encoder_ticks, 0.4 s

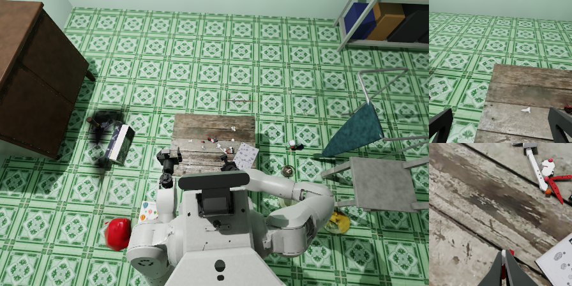R joints -20 -47 76 107 -69 -23 -42, 383 -83 44, 49 22 -84, 41 -91 0, 4. L joints -30 4 2 -125 4 26 1, 454 238 258, 94 -3 -35, -3 -100 0, 89. Camera 60 -3 1391, 34 -1 -94, -8 -100 -1
1825,1517,2908,3268,1261,1783,1566,4,1709,2091,2074,624,2096,2341,2061,89

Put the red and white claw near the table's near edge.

1851,1526,2884,3251,1279,1775,1587,0,1709,2091,2074,624,2096,2341,2061,89
